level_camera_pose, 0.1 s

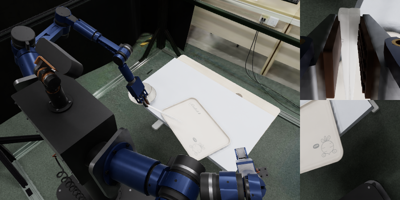R 301 679 272, 35 82 45, 16 42 -89, 75. L -20 1008 799, 41 90 -14, 45 -7 89, 10. Camera 1104, 0 77 64, 100 0 0
R575670318535582545516542411075 L495752450541590486545493589010

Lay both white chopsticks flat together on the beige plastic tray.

R575670318534582545516542411075 L503755446540589481554493584005
